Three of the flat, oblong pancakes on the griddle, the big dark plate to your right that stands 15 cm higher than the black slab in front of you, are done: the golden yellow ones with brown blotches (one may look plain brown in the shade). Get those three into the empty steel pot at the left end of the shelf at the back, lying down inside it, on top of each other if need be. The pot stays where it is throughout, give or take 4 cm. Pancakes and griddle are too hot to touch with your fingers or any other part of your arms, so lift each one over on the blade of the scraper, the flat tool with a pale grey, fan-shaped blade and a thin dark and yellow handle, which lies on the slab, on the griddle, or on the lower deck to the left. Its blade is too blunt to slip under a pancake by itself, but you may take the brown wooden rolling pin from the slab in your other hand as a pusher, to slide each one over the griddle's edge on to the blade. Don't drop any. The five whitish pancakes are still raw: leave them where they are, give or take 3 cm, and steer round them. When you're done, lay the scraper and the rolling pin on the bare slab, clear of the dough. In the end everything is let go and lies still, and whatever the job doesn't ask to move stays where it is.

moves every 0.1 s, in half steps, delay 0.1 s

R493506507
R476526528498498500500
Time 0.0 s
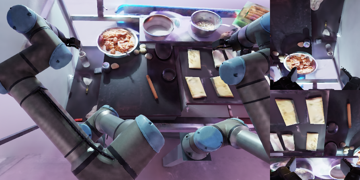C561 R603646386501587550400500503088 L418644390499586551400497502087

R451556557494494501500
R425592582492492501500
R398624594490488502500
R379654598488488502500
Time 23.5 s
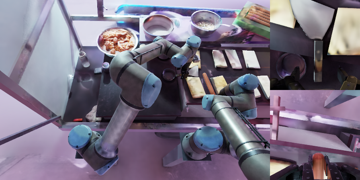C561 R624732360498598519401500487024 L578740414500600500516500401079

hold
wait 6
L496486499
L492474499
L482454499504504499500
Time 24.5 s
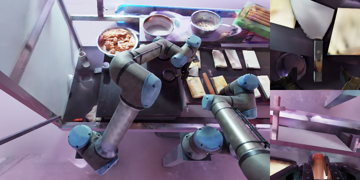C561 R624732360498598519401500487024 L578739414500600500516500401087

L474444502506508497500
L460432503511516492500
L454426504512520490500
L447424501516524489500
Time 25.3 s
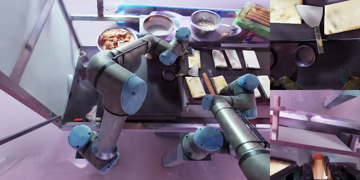C561 R624732360498598519401500487024 L564717415511599512496513401087

L492486499504504497500
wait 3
L502504502500502498500
L509512505501508494500
L516526511502518489500
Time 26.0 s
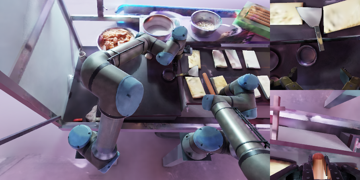C561 R624732360498598519401500487024 L563714415514598514492516402087

L523540516505526483500
L528548522508536478500
L532550521511542472500
L532550523517548469500
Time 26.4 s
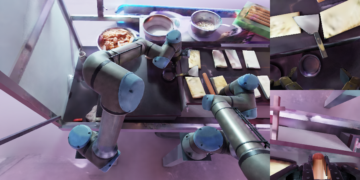C561 R624732360498598519401500487024 L567721418528595515477521405087

L530548519523550468500
L525542514529554467500
L517534507535556466500
L510524500539556467500
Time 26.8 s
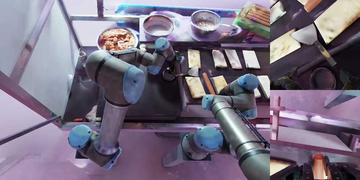C561 R624732360498598519401500487024 L573729421552584515455542421087

L505516491543554468500
L499508482546550470500
L492502477548546472500
L487498474546540474500
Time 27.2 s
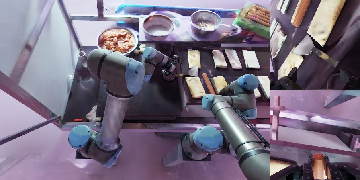C561 R624732360498598519401500487024 L573731419573567515445570454087

L487496472541534479500
L487494472535528482500
L488494478526520487500
L491496485517512493500
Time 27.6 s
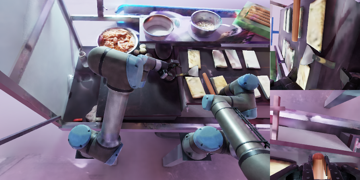C561 R624732360498598519401500487024 L571730414584553514449585486087

L497500494508504497500
hold
hold
hold
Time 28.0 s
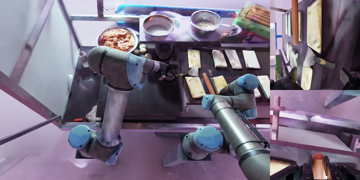C561 R624732360498598519401500487024 L571730413586550514451587492087

hold
L502508502501500492500
L507514503501502484500
L511520504504502475500
L513520506505502471500
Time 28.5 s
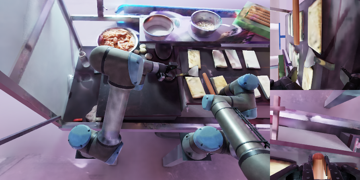C561 R624732360498598519401500487024 L571731413588546514455589493087

L513524504505502469500
L513524506505502469500
L515518504504502475479
L517514505505500479479
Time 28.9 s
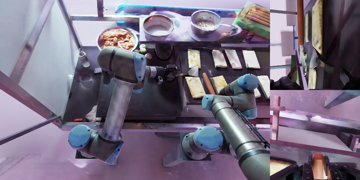C561 R624732360498598519401500487024 L574735414595528514472596496087

L519510503504500485480
L523508502504500489500
L523506502505500491500
L523506502505500491500
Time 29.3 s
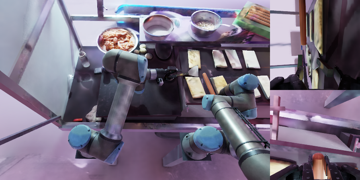C561 R624732360498598519401500487024 L577737415598517514483599499066

L521506503505500491500
L518504501503502493500
L512496500503500495460
L506492499502500498460
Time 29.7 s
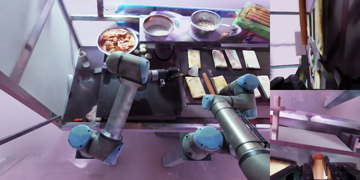C561 R624732360498598519401500487024 L581738415598511514488599501065

L502486500500500500460
L500484500500500500460
L500486500500500500468
L500494500500500500475
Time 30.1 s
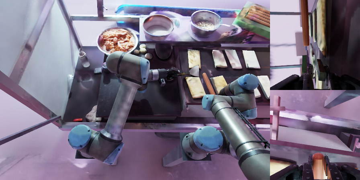C561 R624732360498598519401500487024 L581736415598511514489599501019

L498484500500500500486
L496474501500500500487
L476450502502500500487
L460440501
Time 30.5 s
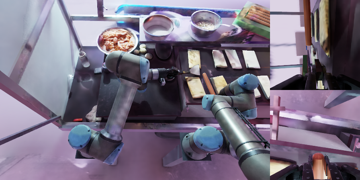C561 R624732360498598519401500487024 L580733415598511515489599501013

L465454500
L486480500
hold
hold
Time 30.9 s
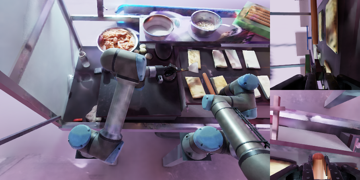C561 R624732360498598519401500487024 L576727415598511514489599502013

R499500494 L495500495
R498500486 L492502489
R497508482498500500490 L484504480500498500490
R497514484 L484502478
R497522492494500499490 L482502477500496500490
R497528496494500499490 L482502477
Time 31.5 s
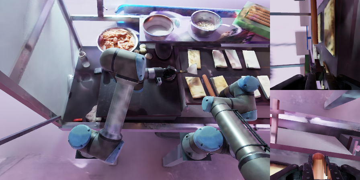C561 R624733357497598518401500487024 L573728412598511515488599501013

R500530500492500499490 L482502477500496500490
R502530498 L482504477
R500524498496500499490 L482504477500496500490
R496520499 L482504477
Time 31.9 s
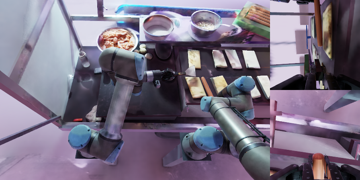C561 R624738357498599514401500487024 L571729408598511517488599501013

R487512498 L482504477500496500490
R481508495498502500490 L482502477
R474504492498506500490 L482502477502496498490
R472502491498510500490 L482502477
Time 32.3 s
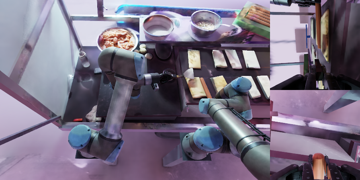C561 R621740356498599513401500488024 L567730403598511519488599500013

R471500487500512500490 L482506477500496500490
R471500487500512500490 L482508477
R474500488500512500490 L482506477
R472500491500512500490 L482502477502496500490
